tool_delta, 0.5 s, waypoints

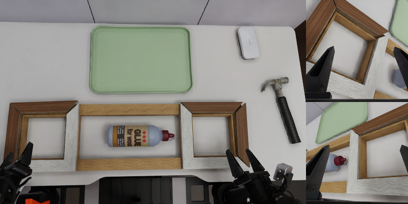R 287 700 8, -28 34 90, 81 59 3, 94. L -330 712 14, -3 56 83, 81 -48 35, 82. Camera 873, 5 98 22, 100 -6 0

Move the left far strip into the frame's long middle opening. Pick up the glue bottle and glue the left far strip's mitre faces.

R503446542489462548500 L525527545528465459492
